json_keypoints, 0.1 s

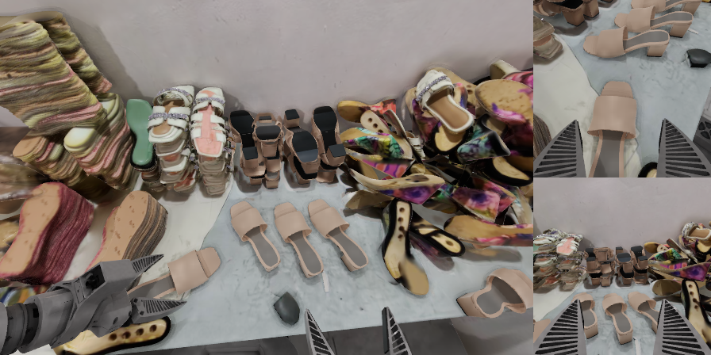R 338 -255 255, 93 0 -36, -1 -100 -2, 119. L 419 108 94, 31 -40 -86, -80 -60 -1, 119. Camera 349 -117 644, 56 -3 -83, -3 -100 2
{"right": {"points": [226.5, -255.2, 298.8, 338.7, -185.7, 256.5, 337.9, -324.4, 254.2]}, "left": {"points": [381.8, 156.2, 196.8, 363.3, 66.2, 92.9, 475.0, 149.4, 94.3]}}

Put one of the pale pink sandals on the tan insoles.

{"left": {"points": [415.3, 147.7, 195.9, 387.4, 63.7, 89.0, 504.7, 138.7, 90.2]}}
